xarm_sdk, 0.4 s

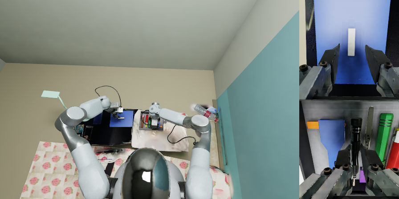R 473 -25 45, 0 0 -100, 2 100 0, 14. L 511 289 86, 2 -22 -98, -100 -5 -1, 35. Camera 73 -12 1376, 43 3 -90, 5 -100 -1
right.set_servo_cartesian([473.0, -25.2, 44.6, 179.9, 0.2, 178.7])
right.set_gripper_position(128)
left.set_servo_cartesian([511.4, 288.7, 85.9, -179.7, -12.5, -87.0])
left.set_gripper_position(324)

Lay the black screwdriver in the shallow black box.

right.set_servo_cartesian([471.0, -25.6, 18.8, 180.0, -0.1, 178.6])
right.set_gripper_position(243)
left.set_servo_cartesian([510.5, 289.5, 85.0, -179.8, -12.2, -87.0])
left.set_gripper_position(333)
